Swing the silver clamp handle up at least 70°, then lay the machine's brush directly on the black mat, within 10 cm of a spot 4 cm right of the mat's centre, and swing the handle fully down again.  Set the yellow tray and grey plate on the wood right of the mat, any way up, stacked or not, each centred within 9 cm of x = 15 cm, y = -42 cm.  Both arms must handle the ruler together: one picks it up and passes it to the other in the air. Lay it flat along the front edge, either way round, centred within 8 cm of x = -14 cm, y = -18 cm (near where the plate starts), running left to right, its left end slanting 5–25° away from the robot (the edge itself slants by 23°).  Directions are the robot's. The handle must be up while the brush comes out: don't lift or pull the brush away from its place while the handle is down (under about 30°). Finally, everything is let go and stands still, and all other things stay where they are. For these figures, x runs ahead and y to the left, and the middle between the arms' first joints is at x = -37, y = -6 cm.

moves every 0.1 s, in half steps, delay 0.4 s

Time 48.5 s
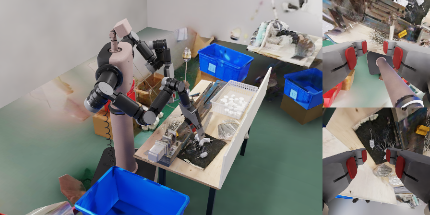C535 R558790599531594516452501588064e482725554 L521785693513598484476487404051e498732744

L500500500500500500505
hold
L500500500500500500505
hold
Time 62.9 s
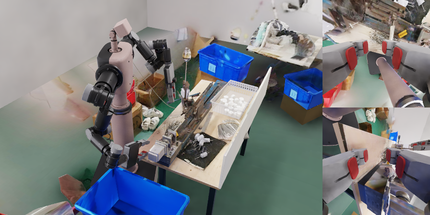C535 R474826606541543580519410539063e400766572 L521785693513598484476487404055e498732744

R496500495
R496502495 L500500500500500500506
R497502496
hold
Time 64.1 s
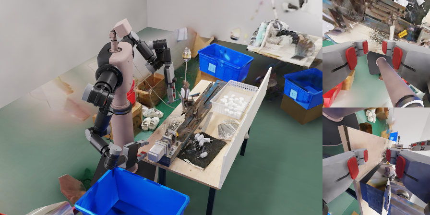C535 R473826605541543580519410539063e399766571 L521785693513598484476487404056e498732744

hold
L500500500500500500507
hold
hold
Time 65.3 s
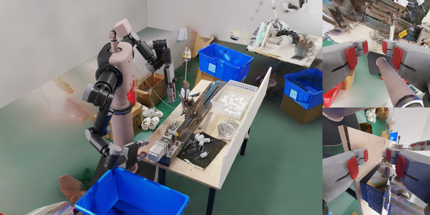C535 R473826605541543580519410539063e399766571 L521785693513598484476487404056e498732744

hold
L500500500500500500506
hold
hold
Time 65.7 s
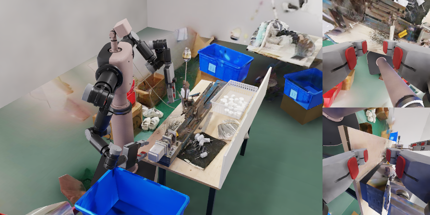C535 R473826605541543580519410539063e399766571 L521785693513598484476487404050e498732744

R501486503
R503474506502498501500
R497480494496500503500 L500500500500500500506
R490490481491504504500
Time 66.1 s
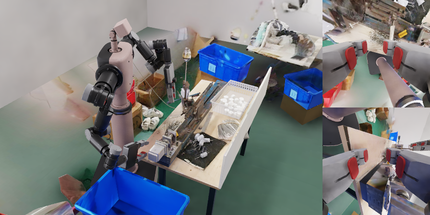C535 R473826605541543580519410539063e399766571 L521785693513598484476487404053e498732744

R491494484494504503500 L500500500500500500506
R491500484494502503506
R489504478491502504506
R487504477490504506500
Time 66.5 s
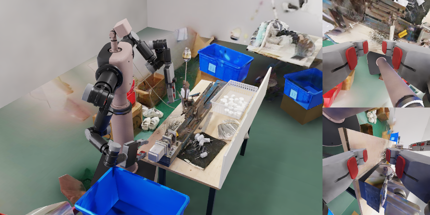C535 R472823603540547578521412542064e398766572 L521785693513598484476487404055e498732744

R487506477490504506500
R492504485494502503500 L500500500500500500506
R493506487496502503500e511502510
R493510487495502504500e513502514
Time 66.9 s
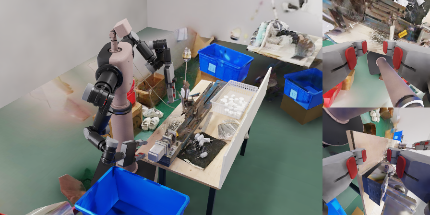C535 R470823599540553575525415546070e397765573 L521785693513598484476488404050e498732744

R496510486494504503500
R495510488495502502500
R494510490496502503500 L500500500500500500505
R496508491496502503500
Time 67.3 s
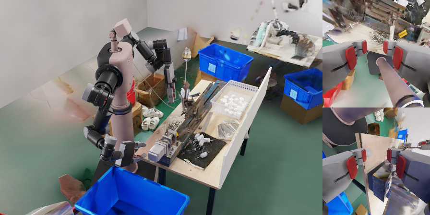C535 R467825596540557572529418550070e396765574 L521785693513598484476488404053e498732744

R496504495 L500500500500500500506
R498506499e517504511
R500510500e520504513
R504508500
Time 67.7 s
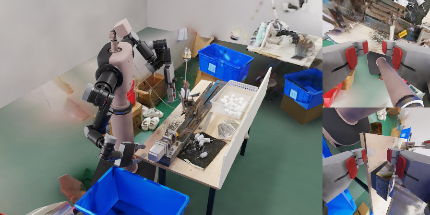C535 R466827594540560569531420552070e397765575 L521785693513598484476487404056e498732744

R502508501
R500508500 L500500500500500500506
R500508500
R502506501
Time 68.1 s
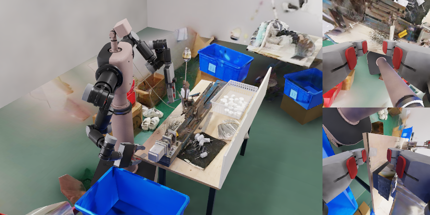C535 R466829593540561569531421552070e399765576 L521785693513598484476487404050e498732744

R502506501e513502509
R500506500e515502510
L500500500500500500505
R500504500
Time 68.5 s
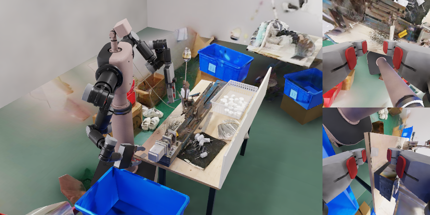C535 R466830593540561568531421552070e399766577 L521785693513598484476487404052e498732744

R499504502 L500500500500500500506
R499504502
R500504500
R502504501e512502507
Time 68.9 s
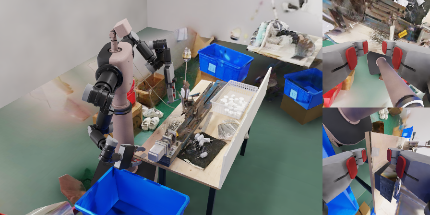C535 R466831593540561569531421552070e401766577 L521785693513598484476487404056e498732744

R502504501e514502507
R502504501 L500500500500500500506
R500506500
hold
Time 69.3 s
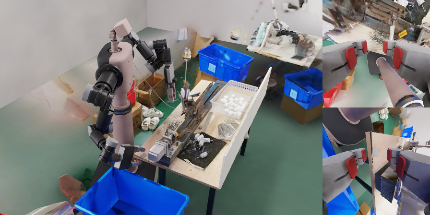C535 R466833593540561569531421553070e401766578 L521785693513598484476488404050e498732744

hold
hold
L500500500500500500505
hold
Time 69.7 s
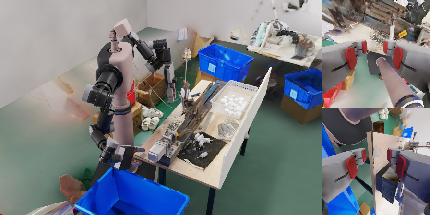C535 R466833593540561569531421552070e403766578 L521785693513598484476488404053e498732744

L500500500500500500506
hold
hold
hold
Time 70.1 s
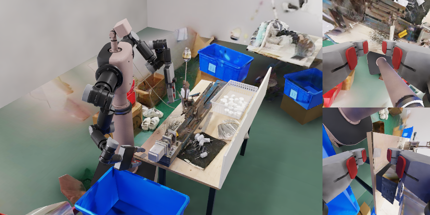C535 R466833593540561569531421552070e403766578 L521785693513598484476488404055e498732744

hold
L500500500500500500507
hold
hold
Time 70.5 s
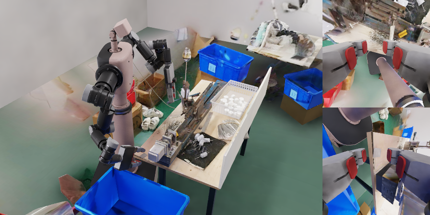C535 R466833593540561569531421552070e403766578 L521785693513598484476488404049e498732744

hold
hold
L500500500500500500506
hold
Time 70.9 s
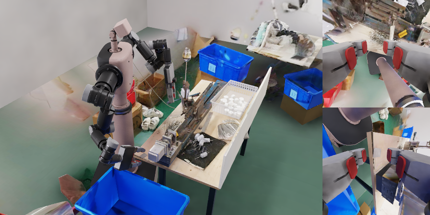C535 R466833593540561569531421552070e403766578 L521785693513598484476488404053e498732744

L498500499500500500505
hold
hold
hold
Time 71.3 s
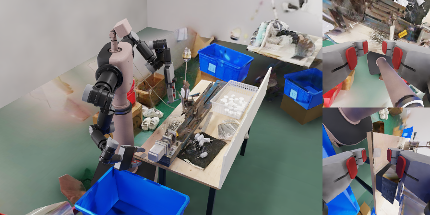C535 R466833593540561569531421552070e403766578 L521785693513598484476488404056e498732744

hold
L500500500500500500506
hold
hold
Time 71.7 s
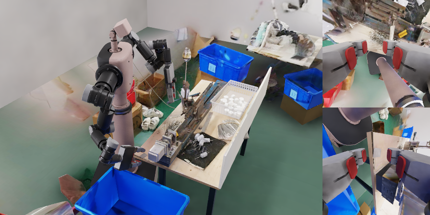C535 R466833593540561569531421552070e403766578 L521785693513598484476488404050e498732744

hold
hold
L500500500500500500506
hold
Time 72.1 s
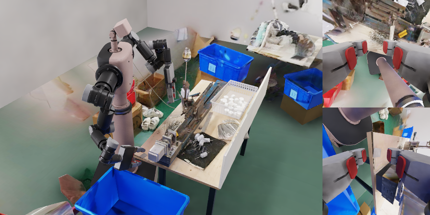C535 R466833593540561569531421552070e403766578 L521785693513598484476488404053e498732744

L500500500500500500505
hold
hold
L500500500500500500505
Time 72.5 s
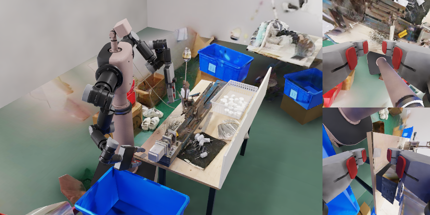C535 R466833593540561569531421552070e403766578 L521785693513598484476488404055e498732744

hold
L500500500500500500505
hold
hold
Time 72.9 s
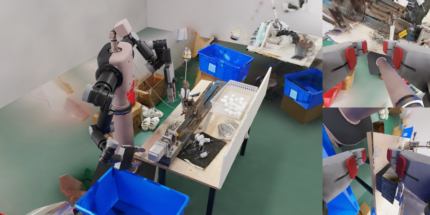C535 R466833593540561569531421552070e403766578 L521785693513598484476488404050e498732744

hold
hold
L500500500500500500507
hold
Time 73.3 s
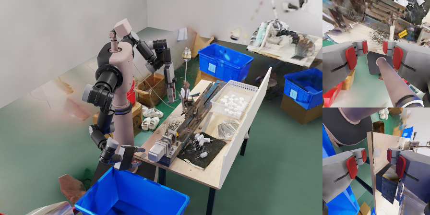C535 R466833593540561569531421552070e403766578 L521785693513598484476488404054e498732744

hold
hold
hold
L500500500500500500507
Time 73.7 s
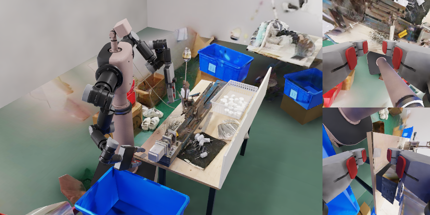C535 R466833593540561569531421552070e403766578 L521785693513598484476488404055e498732744

hold
hold
hold
hold
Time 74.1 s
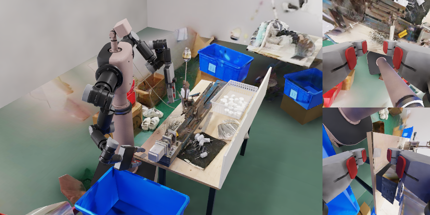C535 R466833593540561569531421552070e403766578 L521785693513598484476488404050e498732744

hold
hold
L500500500500500500505
hold
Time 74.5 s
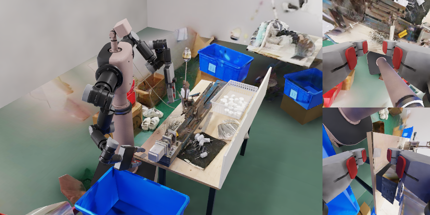C535 R466833593540561569531421552070e403766578 L521785693513598484476488404055e498732744

hold
hold
hold
R500512500 L500500500500500500507
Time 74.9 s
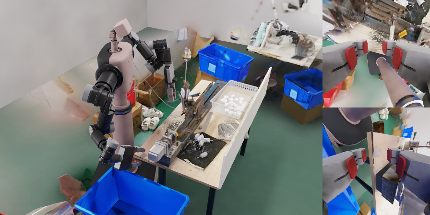C535 R466833593540561569531421552070e403766578 L521785693513598484476488404054e498732744

R501524498
R500526500
R500524500
R500524500
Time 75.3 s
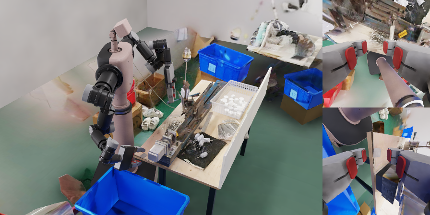C535 R466834593540561568531421552070e403766578 L521785693513598484476488404050e498732744

R500522500498502499500 L502500501500500500506
R500518500
R500510500
R500508500
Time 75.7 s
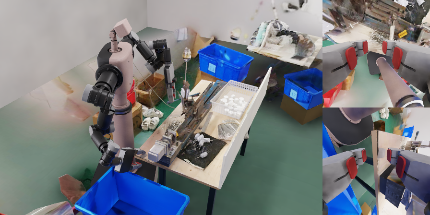C535 R466840593540561569531420552070e403766578 L521785693513598484476488404056e498732744

R500510500
R500510500
R500510500
R497508496 L500500500500500500506
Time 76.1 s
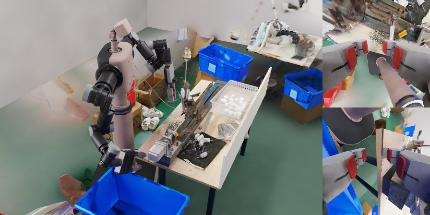C535 R467842593541561568531421552070e402766578 L521785693513598484476488404053e498732744

R495502493
R494500490
R496500491
R495502493
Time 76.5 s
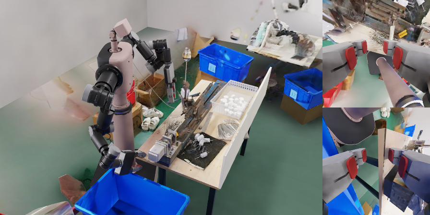C535 R467844593541561568531420552070e402766577 L521785693513598484476487404050e498732744

R497502494 L498500499500500500505
R497500496
R496500495 L500500500500500500505
R497500494500498500506
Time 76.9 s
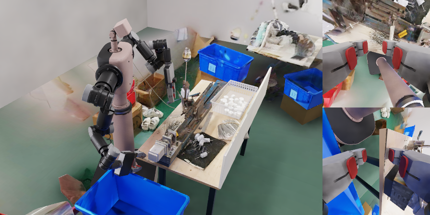C535 R466844592541561568531420552071e402766576 L521785693513598484476487404056e498732744

R496500495
R497500496
R497500496
R498500495 L500500500500500500506
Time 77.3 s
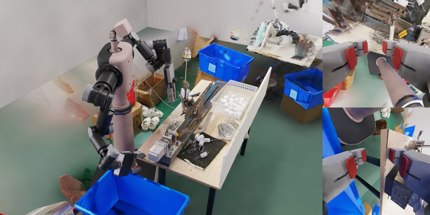C535 R465844591541561568531421552072e402766575 L521785693513598484476488404055e498732744

R498500495
R497500496
R496500495
R498500495
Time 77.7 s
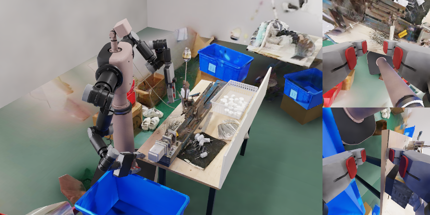C535 R465844590541561568531420552075e402766574 L521785693513598484476488404050e498732744

R498502495 L500500500500500500506
R497500496
hold
hold
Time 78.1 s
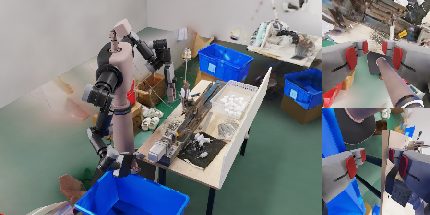C535 R464844589541561568531420552073e401767573 L521785693513598484476488404055e498732744

hold
hold
hold
L500500500500500500506
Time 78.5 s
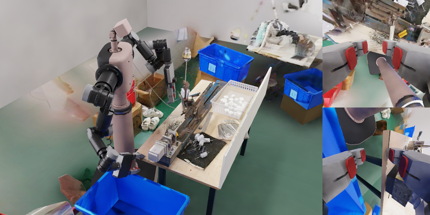C535 R464844589541560568531420552074e401767572 L521785693513598484476488404054e498732744

hold
hold
hold
hold
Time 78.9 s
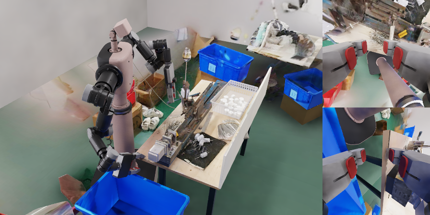C535 R464844589541560568531420552074e401767572 L521785693513598484476488404049e498732744

L500500500500500500505
hold
L500500500500500500505
hold
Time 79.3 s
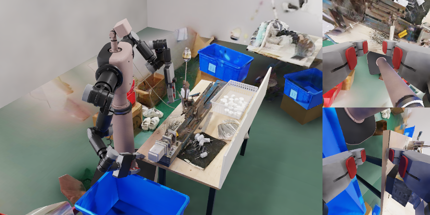C535 R464844589541560568531420552074e401767572 L521785693513598484476488404055e498732744

hold
hold
hold
L500500500500500500507
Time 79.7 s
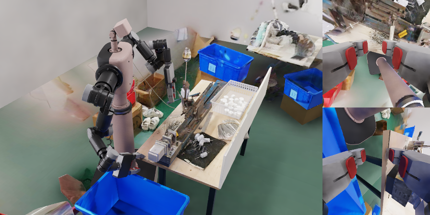C535 R464844589541561568531420552074e401767572 L521785693513598484476488404054e498732744

hold
hold
hold
hold
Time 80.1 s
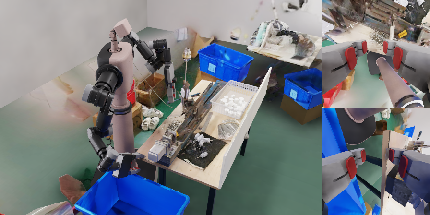C535 R464844589541561568531420552074e401767572 L521785693513598484476488404051e498732744

L500500500500500500506
hold
hold
hold
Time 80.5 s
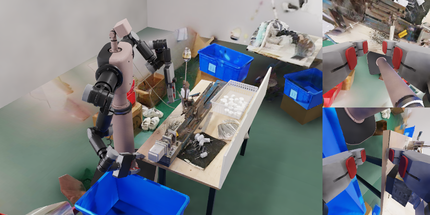C535 R464844589541561568531420552074e401767572 L521785693513598484476488404056e498732744

hold
L500500500500500500505
hold
L500500500500500500505
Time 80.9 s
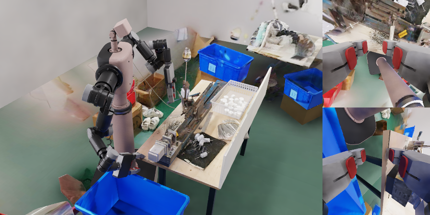C535 R464844589541561568531420552074e401767572 L521785693513598484476488404052e498732744

hold
hold
hold
hold
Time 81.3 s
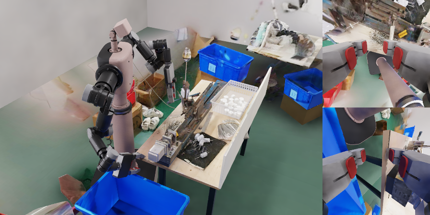C535 R464844589541561568531420552074e401767572 L521785693513598484476488404052e498732744

L500500500500500500506
hold
hold
hold
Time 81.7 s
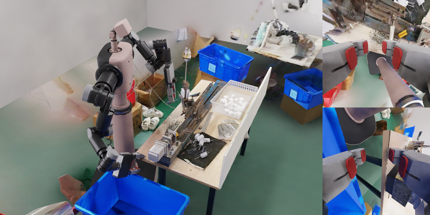C535 R464844589541561568531420552074e401767572 L521785693513598484476488404056e498732744

hold
L500500500500500500506
hold
hold
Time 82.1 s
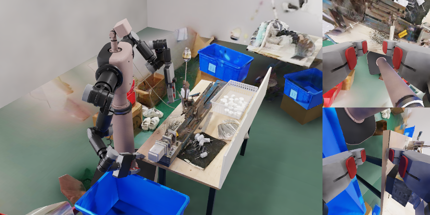C535 R464844589541561568531420552074e401767572 L521785693513598484476488404051e498732744

R501496503
R503492506499502502500
R503490506499502502492
R505490507500500500492
